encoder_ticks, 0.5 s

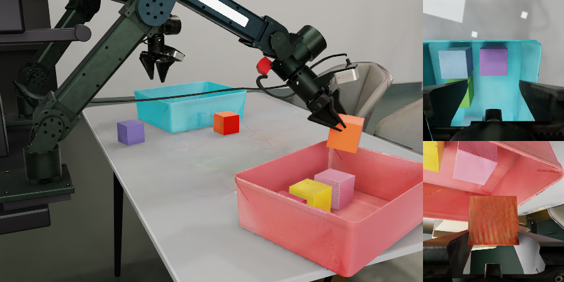R joints -2 132 106 -23 33 34, 577 -373 165, 50 -54 -67, 74 67 1, 50. L joints 20 131 119 -77 -1 7, 420 403 154, -2 -1 -100, -20 98 -1, 74. Camera -32 -1060 415, 39 87 -31, 91 -41 0
2031,3555,3255,1781,2418,2431,50,2277,3543,3398,1172,2036,2128,74

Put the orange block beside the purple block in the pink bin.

1962,3704,3478,1602,2504,2582,7,2277,3543,3398,1172,2036,2128,74
